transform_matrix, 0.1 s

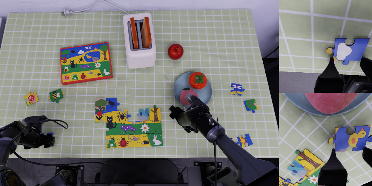R 228 -184 37, 3 5 -100, -69 -72 -6, 56. L 142 415 12, -20 -1 -98, 5 -100 0, 55. Camera 149 -3 848, 25 -1 -97, -2 -100 0
right matrix: 0.726 -0.687 0.031 0.228 -0.688 -0.724 0.047 -0.184 -0.009 -0.056 -0.998 0.037; gripper: 0.056
left matrix: 0.977 0.054 -0.205 0.142 0.053 -0.999 -0.012 0.415 -0.205 0.001 -0.979 0.012; gripper: 0.055

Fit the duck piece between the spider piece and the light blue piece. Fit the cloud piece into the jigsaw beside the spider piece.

right matrix: 0.989 -0.148 0.026 0.238 -0.148 -0.989 0.002 -0.139 0.025 -0.006 -1.000 0.042; gripper: 0.050
left matrix: 0.977 0.052 -0.204 0.142 0.051 -0.999 -0.012 0.415 -0.205 0.001 -0.979 0.012; gripper: 0.049
